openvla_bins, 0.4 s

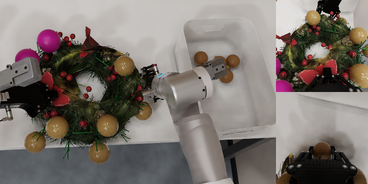R 23 -24 901, -26 -6 96, 31 94 14, 38. L -186 8 796, 67 -1 75, 31 91 -27, 1. Camera 855, 17 -36 -92

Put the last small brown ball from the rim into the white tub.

173 102 93 136 131 141 0 128 128 128 128 127 128 10
